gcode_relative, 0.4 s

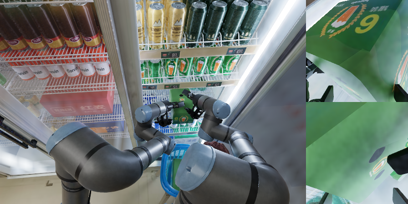R 689 -218 126, 75 27 -61, 20 78 60, 88. L 646 -147 112, 58 -64 -50, 34 76 -56, 88. Camera 73 2 890, 60 0 -80, -1 -100 0

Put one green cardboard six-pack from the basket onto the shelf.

T1 G91 G1 X0.0 Y-1.2 Z-1.0 A0.0 B0.0 C0.0 S87.5
T2 G91 G1 X0.1 Y0.4 Z-0.9 A0.0 B0.0 C0.0 S87.4
